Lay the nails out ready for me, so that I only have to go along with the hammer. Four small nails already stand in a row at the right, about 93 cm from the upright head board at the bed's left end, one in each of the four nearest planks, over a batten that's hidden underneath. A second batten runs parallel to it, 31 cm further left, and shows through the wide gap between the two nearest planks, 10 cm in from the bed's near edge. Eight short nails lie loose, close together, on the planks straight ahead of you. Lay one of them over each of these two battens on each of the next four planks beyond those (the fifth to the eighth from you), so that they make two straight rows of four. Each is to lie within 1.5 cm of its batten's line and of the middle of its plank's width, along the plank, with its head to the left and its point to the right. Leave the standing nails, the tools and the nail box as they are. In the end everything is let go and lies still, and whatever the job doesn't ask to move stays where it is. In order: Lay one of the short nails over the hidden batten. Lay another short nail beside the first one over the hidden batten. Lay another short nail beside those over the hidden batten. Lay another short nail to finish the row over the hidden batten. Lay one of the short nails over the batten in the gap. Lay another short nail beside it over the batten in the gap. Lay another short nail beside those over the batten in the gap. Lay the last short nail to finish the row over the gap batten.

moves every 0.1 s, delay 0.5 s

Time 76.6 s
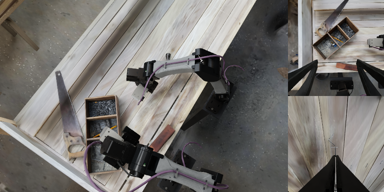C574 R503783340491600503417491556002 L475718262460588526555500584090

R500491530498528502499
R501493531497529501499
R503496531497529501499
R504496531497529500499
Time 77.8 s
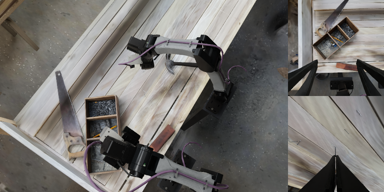C574 R502777370488599506486492599002 L475718262460588526555500584090

R510497532498529502499
R512497531498529501499
R513498531498528501499
R513497531498528501499
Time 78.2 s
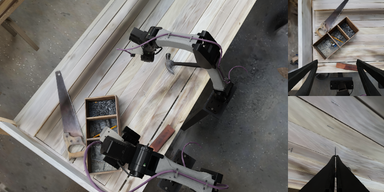C574 R505776380490599507514494599002 L475718262460588526555500584090

R514498531498529502499
R516498531498529502499
R516498531498529501499
R516497531498529501499
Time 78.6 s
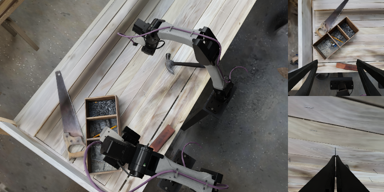C574 R508776391491599508541497591002 L475718262460588526555500584090

R517498530498529501499
R520499528498529501499
R521499528499529501499
R521499529499529501499
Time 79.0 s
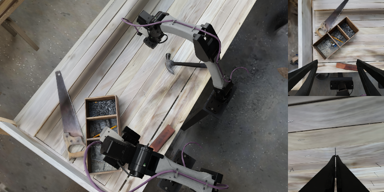C574 R513777400491599508565500576002 L475718262460588526555500584090

R521499529499528501499
R521499530499528501499
R523499528499529501499
R524499527499529501499
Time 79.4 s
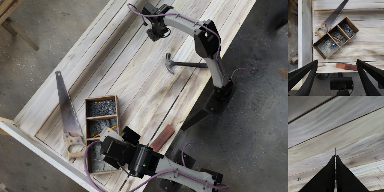C574 R519777411492599508585503552002 L475718262460588526555500584090

R526499526499529501499
R526500526499529501499
R527510524497529499499
R527519521495528498499
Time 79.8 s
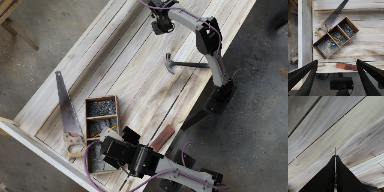C574 R525777419493599508595505530002 L475718262460588526555500584090

R519517513496520497499
R517517507495521497499
R515514506496522497499
R510508506498518498499
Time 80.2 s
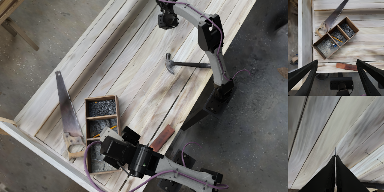C574 R534778428493599508600507499002 L475718262460588526555500584090

R510509505498520498499
R512510504498523497499
R509507504498519498499
R506508501499516497499
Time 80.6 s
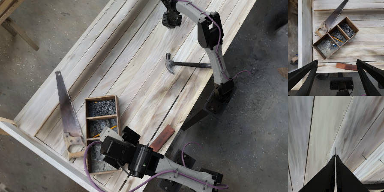C574 R539785431496600503598504480002 L475718262460588526555500584090

R504508499499513497499
R502507498499512497499
R502509497499511497499
R503508498499508497499
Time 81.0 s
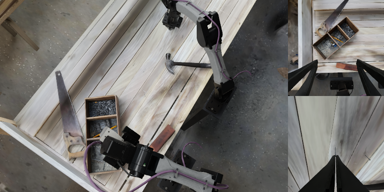C574 R541789432498600500592502460002 L475718262460588526555500584090

R502507497500505497499
R502508496500502497499
R501510495
R501508495
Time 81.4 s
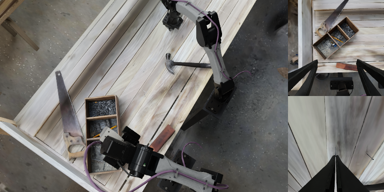C574 R542791432498600499587501451002 L475718262460588526555500584090

R500505497500500498514
R501503498500500498511
R501503498500500498507
R501503498
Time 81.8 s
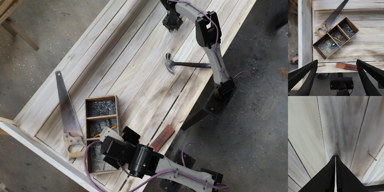C574 R542793431499600497585500447002 L475718262460588526555500584090

R502503499
R502503499
R502503499
R502503499
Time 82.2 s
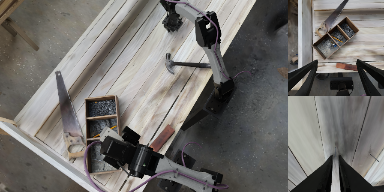C574 R542794431499600497585500447013 L475718262460588526555500584090

R502503499
R502503499
R502503499
R502503499
R502503499
R502503499
R502503499
R502503499
R502503499
R502503499
R502503499
R502503499
R502503499
R502503499
R502503499
R500488502503500500500
R497473506506500502500
R487458502509497505500
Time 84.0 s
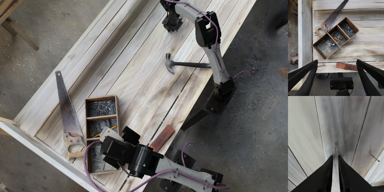C574 R541794431499600497585499447012 L475718262460588526555500584090

R478442498512494507500
R462431486514491509500
R451426477515490511500
R453443470511491509500
R461462469507493507500
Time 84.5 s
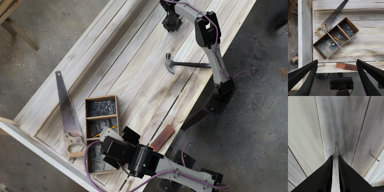C574 R541794431500600498585499447012 L475718262460588526555500584090

R470477471504495505500
R481482481503497504500
R481478482504497505500
R477473478505496507500
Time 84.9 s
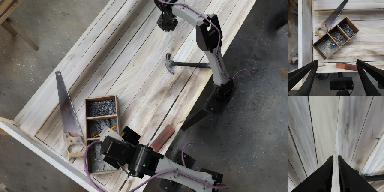C574 R530780424494600507590508456012 L475718262460588526555500584090

R473472471505495507500
R477472478505496507500
R477472478505496507500
R479474476504496507500
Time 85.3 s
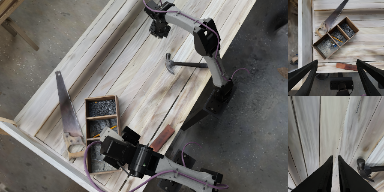C574 R520779413494600506593508464012 L475718262460588526555500584090

R478475470504496507500
R481475477504497507500
R481475475504496507500
R482475474504496507500
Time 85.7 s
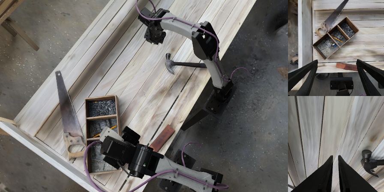C574 R514778403492600506595509470012 L475718262460588526555500584090

R481476468503495507500
R484475476503496507500
R484475475503496508500
R486477473502496507500
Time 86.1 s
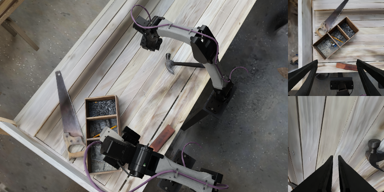C574 R508778393492600505596509475012 L475718262460588526555500584090

R485477466502495507500
R486477474502496507500
R487477471502496508500
R489478471502496508500
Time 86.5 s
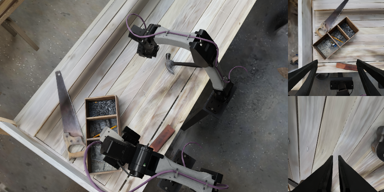C574 R503778381491599505598510482012 L475718262460588526555500584090

R489478465501496507500
R488477475501497507500
R489478473501496507500
R493480471501496507500
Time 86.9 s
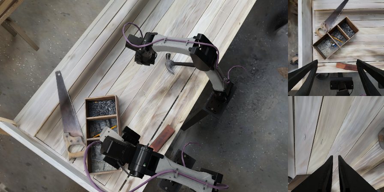C574 R501779371490599504599510488012 L475718262460588526555500584090

R494481464500495507500
R494482458500493507500
R494484457500493506500
R495485464500494506500
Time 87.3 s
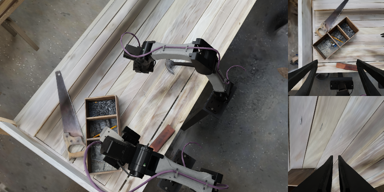C574 R498779361490599503599510494012 L475718262460588526555500584090

R498493471500494504500
R500498478500494502500
R500500483500494501500
R498498489500496502500
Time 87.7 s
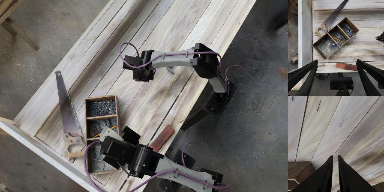C574 R499780348491600502600509501012 L475718262460588526555500584090

R500501492500495501500
R502505494500494499500
R502506494500494499500
R501506494500493499500
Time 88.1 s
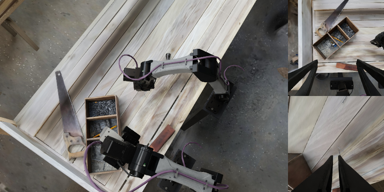C574 R500783337493600500599507509012 L475718262460588526555500584090

R501503495500494499500
R500502498500493500500
R500503499500492499500
R500500500500493500500
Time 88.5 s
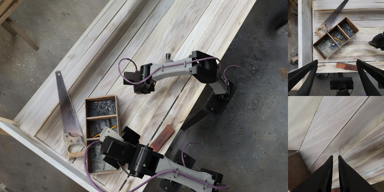C574 R500785335493600500599507512012 L475718262460588526555500584090

R500500500500495500500
R499499500500498501500
R499498500
R499498500
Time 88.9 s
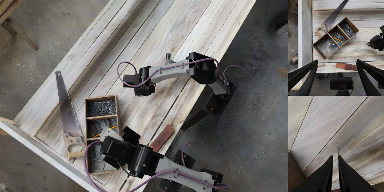C574 R501788333496600500599504517012 L475718262460588526555500584090

R499497500
R499496500
R499496500
R499496500
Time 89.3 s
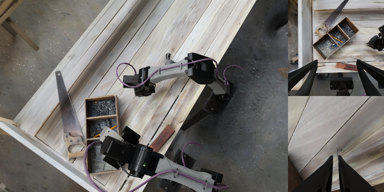C574 R501789333498600500598502519012 L475718262460588526555500584090

R498495500
R498495500
R498495500
R498495500
R498495500
R498495500
R498495500
R497496498
R496496496500498502500
R496496496
R496496497
R497496499
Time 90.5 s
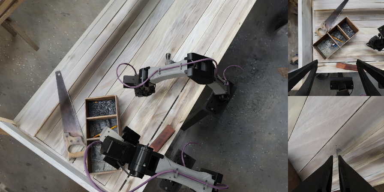C574 R501790333498600500598502520012 L475718262460588526555500584090

R497496500
R497496500
R498496500
R498496500
